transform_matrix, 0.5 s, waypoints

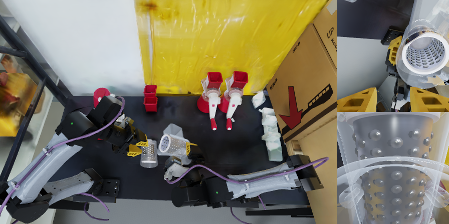R 114 -51 237, 92 34 -19, 36 -56 75, 71. L 104 88 302, -12 -73 -68, 51 -63 59, 28. Camera -104 3 969, 46 0 -89, 3 -100 2
right matrix: -0.143 0.361 0.922 0.114 0.758 -0.559 0.336 -0.051 0.636 0.747 -0.194 0.237; gripper: 0.071
left matrix: 0.851 0.512 -0.116 0.104 0.278 -0.627 -0.728 0.088 -0.445 0.587 -0.676 0.302; gripper: 0.028

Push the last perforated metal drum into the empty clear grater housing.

right matrix: -0.163 0.292 0.943 0.116 0.825 -0.484 0.292 -0.062 0.541 0.825 -0.162 0.233; gripper: 0.030
left matrix: 0.864 0.494 -0.091 0.108 0.269 -0.607 -0.748 0.084 -0.425 0.622 -0.658 0.306
